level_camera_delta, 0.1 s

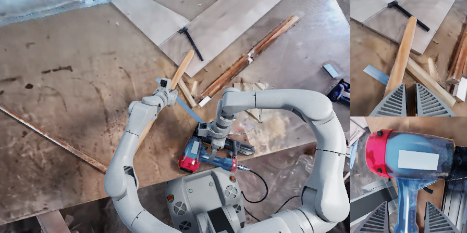R 183 1206 150, -7 91 -41, 19 42 89, 68. L -13 1175 474, 27 80 53, 95 -13 -29, 17. Camera 1300, 0 96 27, 100 0 0

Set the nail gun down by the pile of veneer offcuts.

R502512497490501503499 L462501488500500501485
